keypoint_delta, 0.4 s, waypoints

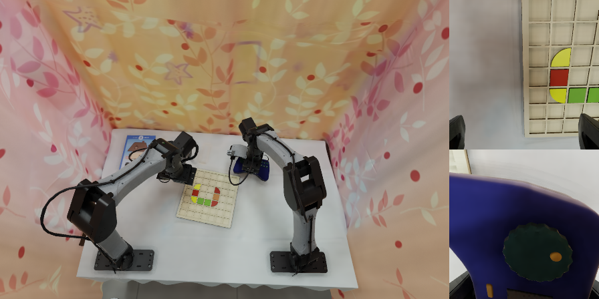R 136 930 453, 1 100 2, 26 -2 97, 67. L -148 874 365, 3 100 7, 98 -1 -20, 85. Camera 991, 2 87 49, 100 -3 0

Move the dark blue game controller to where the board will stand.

R446512542516498502487502485 L526542504492501483500501482
